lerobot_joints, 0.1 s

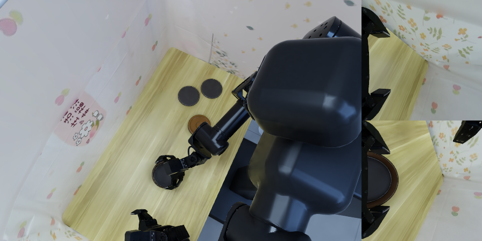R joints -15 -3 79 -72 -29 14 -23, 294 222 54, 53 63 -57, 77 -64 -1, 106. L joints 46 79 -26 -122 77 -34 55, 278 438 164, 67 38 -64, 49 -87 0, 107. Camera 185 221 1087, 14 -25 -96, -88 -48 0
{"right_j1.pos": -14.7, "right_j2.pos": -3.2, "right_j3.pos": 79.2, "right_j4.pos": -72.2, "right_j5.pos": -29.4, "right_j6.pos": 13.5, "right_j7.pos": -23.0, "right_grip.pos": 99, "left_j1.pos": 45.6, "left_j2.pos": 79.5, "left_j3.pos": -26.4, "left_j4.pos": -121.5, "left_j5.pos": 77.1, "left_j6.pos": -34.3, "left_j7.pos": 55.2, "left_grip.pos": 99}

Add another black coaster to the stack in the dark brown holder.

{"right_j1.pos": -14.7, "right_j2.pos": -3.2, "right_j3.pos": 79.2, "right_j4.pos": -72.2, "right_j5.pos": -29.4, "right_j6.pos": 13.5, "right_j7.pos": -23.0, "right_grip.pos": 100, "left_j1.pos": 45.6, "left_j2.pos": 79.5, "left_j3.pos": -26.4, "left_j4.pos": -121.5, "left_j5.pos": 77.1, "left_j6.pos": -34.3, "left_j7.pos": 55.2, "left_grip.pos": 100}
